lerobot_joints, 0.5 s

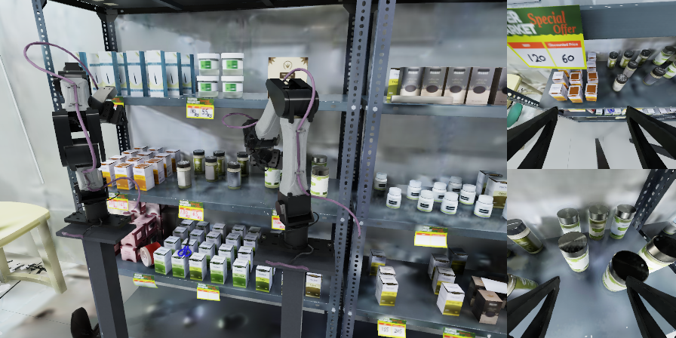R joints 34 92 47 4 40 28, 390 -177 134, 84 -21 -51, -23 -97 2, 90. L joints 41 36 59 -63 33 26, 192 356 308, 84 1 -54, 0 -100 -2, 90. Camera -730 -366 477, 93 22 -31, 23 -97 0
{"right_j1.pos": 34.0, "right_j2.pos": 92.4, "right_j3.pos": 46.8, "right_j4.pos": 4.4, "right_j5.pos": 39.9, "right_j6.pos": 28.1, "right_grip.pos": 100, "left_j1.pos": 41.2, "left_j2.pos": 36.4, "left_j3.pos": 59.3, "left_j4.pos": -62.9, "left_j5.pos": 33.1, "left_j6.pos": 26.3, "left_grip.pos": 100}

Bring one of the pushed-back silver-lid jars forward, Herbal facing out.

{"right_j1.pos": 33.0, "right_j2.pos": 105.6, "right_j3.pos": 59.9, "right_j4.pos": 10.6, "right_j5.pos": 43.6, "right_j6.pos": 26.0, "right_grip.pos": 100, "left_j1.pos": 41.2, "left_j2.pos": 36.4, "left_j3.pos": 59.3, "left_j4.pos": -62.9, "left_j5.pos": 33.1, "left_j6.pos": 26.3, "left_grip.pos": 100}
